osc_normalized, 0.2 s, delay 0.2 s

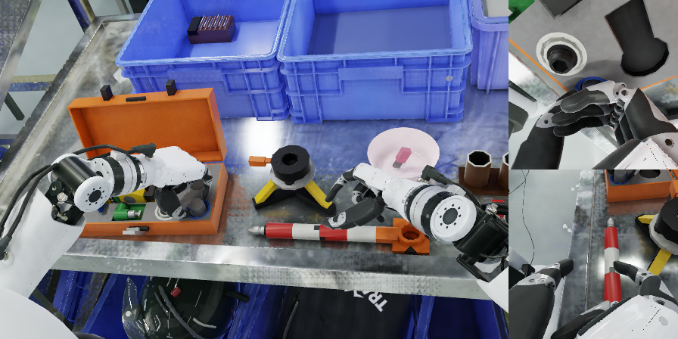R 478 -118 100, -2 81 -59, 100 -4 -9, 38, tips 14 96 191, 13 162 201, -3 112 149, -21 118 147, -39 122 154. L 540 114 47, -21 -34 -91, 84 -54 1, 34, tips 74 107 181, 67 166 186, 66 116 142, 83 113 134, 100 129 128. Camera 3 -176 721, 66 21 -72, 10 -98 -19

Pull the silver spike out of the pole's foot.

[0.041, -0.051, -0.075, -0.353, 0.037, 0.025, 0.24, 0.000, 0.000, 0.000, 0.000, 0.000, 0.000, 0.000, 0.000, 0.000, 0.000, 0.000, 0.000, 0.000, 0.000, 0.000, -0.012, -0.026, 0.113, 0.004, 0.018, 0.017, 0.13, 0.000, 0.000, 0.000, 0.000, 0.000, 0.000, 0.000, 0.000, 0.000, 0.000, 0.000, 0.000, 0.000, 0.000, 0.000]
